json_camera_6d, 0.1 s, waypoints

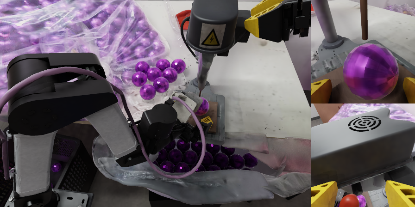R 190 -166 401, -81 -8 58, 49 -64 59, 54. L 114 23 611, 70 -40 60, 70 55 -45, 79. Camera 550, -5 -61 -79
{"right": {"position": [0.190, -0.166, 0.401], "rotation": [-0.324, -0.763, -0.559, 0.486, -0.641, 0.594], "gripper": 0.054}, "left": {"position": [0.114, 0.023, 0.611], "rotation": [0.149, -0.736, -0.661, 0.702, 0.549, -0.453], "gripper": 0.079}}

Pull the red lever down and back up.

{"right": {"position": [0.205, -0.153, 0.385], "rotation": [-0.324, -0.762, -0.561, 0.490, -0.642, 0.589], "gripper": 0.055}, "left": {"position": [0.103, 0.018, 0.596], "rotation": [0.106, -0.723, -0.682, 0.696, 0.544, -0.469], "gripper": 0.080}}
